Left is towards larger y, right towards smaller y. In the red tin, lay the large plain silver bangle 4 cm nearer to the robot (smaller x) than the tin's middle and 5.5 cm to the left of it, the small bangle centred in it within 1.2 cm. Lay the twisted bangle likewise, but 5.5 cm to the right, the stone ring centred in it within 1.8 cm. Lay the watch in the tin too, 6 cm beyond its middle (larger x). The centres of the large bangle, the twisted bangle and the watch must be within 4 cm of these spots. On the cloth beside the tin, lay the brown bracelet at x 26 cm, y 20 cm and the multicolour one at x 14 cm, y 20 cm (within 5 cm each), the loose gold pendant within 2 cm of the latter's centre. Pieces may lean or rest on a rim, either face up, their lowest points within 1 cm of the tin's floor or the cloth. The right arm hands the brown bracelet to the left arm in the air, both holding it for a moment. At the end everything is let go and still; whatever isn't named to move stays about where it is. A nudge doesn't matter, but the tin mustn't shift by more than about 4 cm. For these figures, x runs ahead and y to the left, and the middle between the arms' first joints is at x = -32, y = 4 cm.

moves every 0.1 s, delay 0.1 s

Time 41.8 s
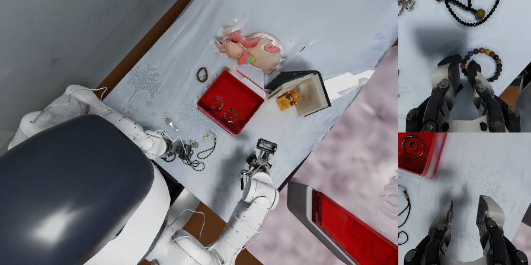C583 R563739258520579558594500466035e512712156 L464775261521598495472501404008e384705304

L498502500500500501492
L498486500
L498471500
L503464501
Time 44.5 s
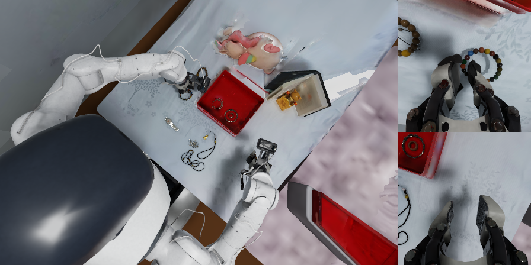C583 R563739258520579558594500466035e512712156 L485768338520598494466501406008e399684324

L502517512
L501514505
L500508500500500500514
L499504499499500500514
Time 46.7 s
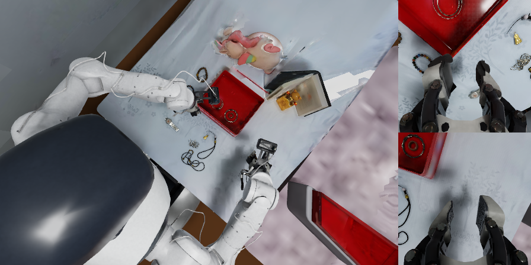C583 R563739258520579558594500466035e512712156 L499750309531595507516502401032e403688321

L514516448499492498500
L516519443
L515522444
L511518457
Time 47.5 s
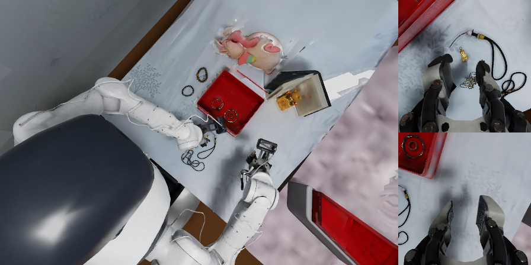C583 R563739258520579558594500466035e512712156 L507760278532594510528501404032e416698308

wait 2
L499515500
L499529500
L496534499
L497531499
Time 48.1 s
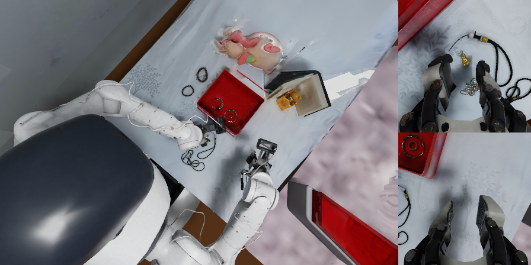C583 R563739258520579558594500466035e512712156 L508767279533594511528501404032e415700306

L498523499
L498518498e496510488
L499509498500500500494e496508491
L498504498499499501494
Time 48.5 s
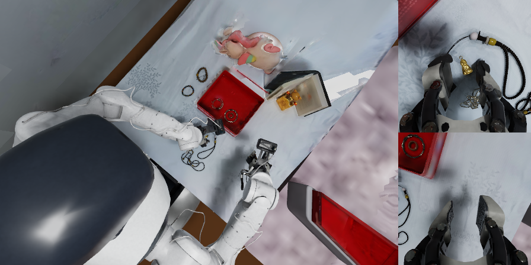C583 R563739258520579558594500466035e512712156 L508774279533594511528502404032e414703302

L498501499499500501488
L499501500500500500488
L499501501500500500488
L499501500500500500489
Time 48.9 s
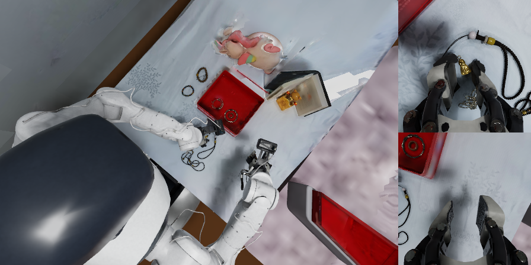C583 R563739258520579558594500466035e512712156 L508775279533594510528501404018e414704301

L499501500500500500491
L499501500500500500492
L499501500500500500495
L499501500500500501495
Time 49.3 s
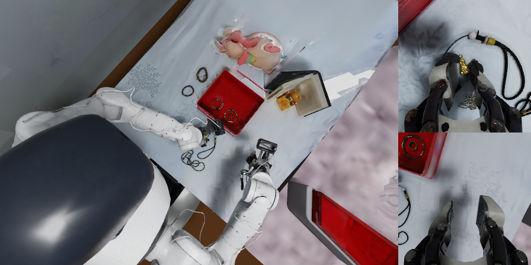C583 R563739258520579558594500466035e512712156 L508775279533594510528501404014e414704302

L498486500500500501504
L499471500
L503463501
L503465501
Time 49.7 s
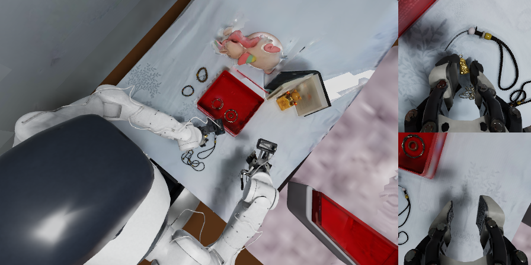C583 R563739258520579558594500466035e512712156 L507769278531594510528501404014e414702304

L502480501
L502492501
hold
hold
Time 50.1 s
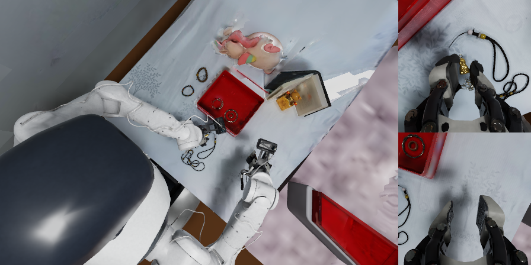C583 R563739258520579558594500466035e512712156 L507762278532594510528501404014e415699307

hold
L496494512
L492488523
L487481538500498499500
L484476546
L481476553500498499500
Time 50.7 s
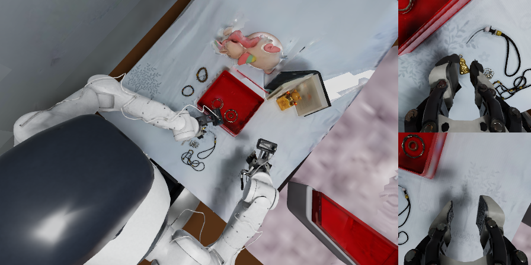C583 R563739258520579558594500466035e512712156 L503757289532594510529501404014e409697312

L481477555
L480492557501498500500
L480506557e472485514
L479524553500497500500e475491507
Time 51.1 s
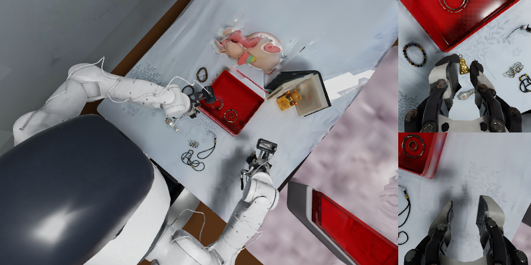C583 R563739258520579558594500466035e512712156 L495751311533594511530500405014e397691319

L480533551501497501500
L480538544500497501500
L482537541
L485530531
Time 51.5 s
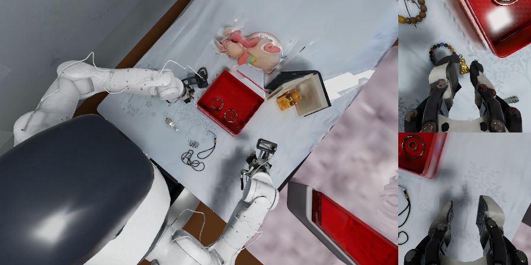C583 R563739258520579558594500466035e512712156 L488763330533594512533501406014e390689320

L489523522500498501500
L495517511
L498515504
L500509500499500500514
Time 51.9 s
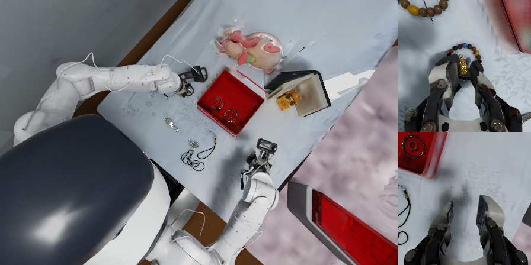C583 R563739258520579558594500466035e512712156 L485772338532594513535501406014e389690320

L499504498499500501511
L500501499500500500508
hold
hold
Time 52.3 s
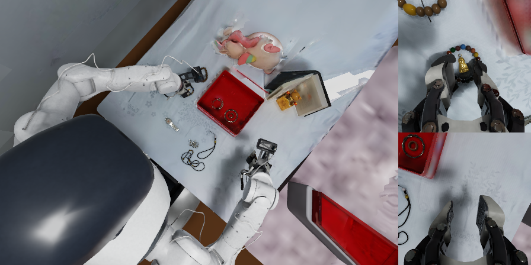C583 R563739258520579558594500466035e512712156 L485773338532594513535501406024e389691319

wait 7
L497491495500503500500
L496481492500506500500
L492477480499516498500
L487478470499525497500
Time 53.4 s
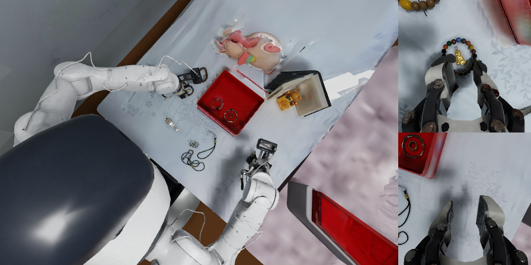C583 R563739258520579558594500466035e512712156 L483770335533594510528501404025e386689320

L482485467500528497508
L483489468500528497508
L483491468500527497514
L483491467500527497510
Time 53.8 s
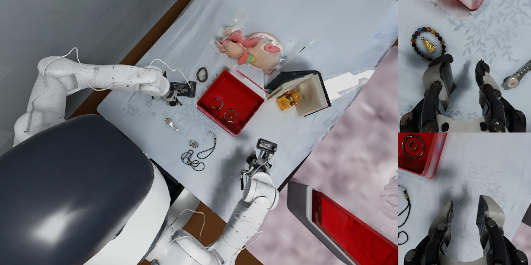C583 R563739258520579558594500466035e512712156 L476765323537593497493499400031e377684322

L482492465499528497509e483494498
L481492465499528497500e485496497
L482492467499526497500
L483492468500526497500
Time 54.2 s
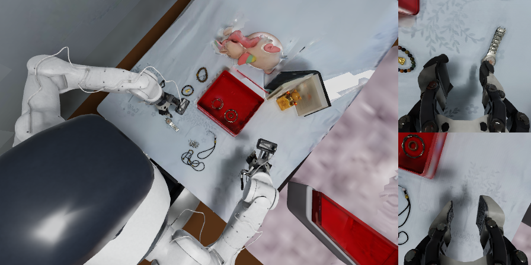C583 R563739258520579558594500466035e512712156 L467762307535591479450499413043e370681322

L487494474500521498500
L491495481499515498500
L497496492500507498500
L500498499
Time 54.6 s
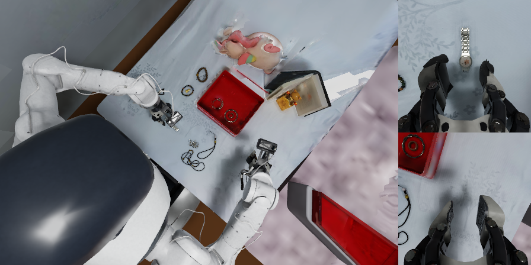C583 R563739258520579558594500466035e512712156 L462760297531590470430500429043e368679322

L502498501
L502498501
L502498501
L502498501
L502498501
L501499501
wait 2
L502513499
L503527498
L500533495
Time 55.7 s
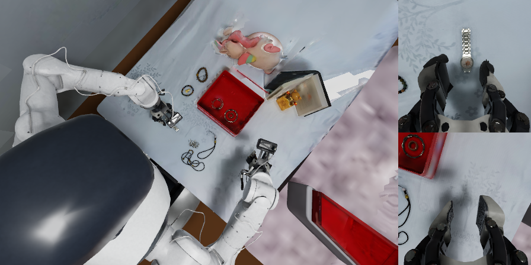C583 R563739258520579558594500466035e512712156 L463763297532590470429502430043e368680321

L499531495
L499523497
L499518498
L500509500500500501460
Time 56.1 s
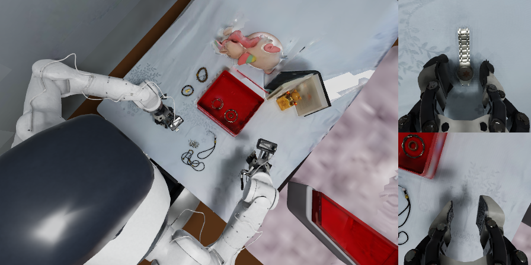C583 R563739258520579558594500466035e512712156 L463773296532590470429502430043e371685319

L499504499499500501460
L499502499500500500468
L498502499500501500472
L498502499500500501472
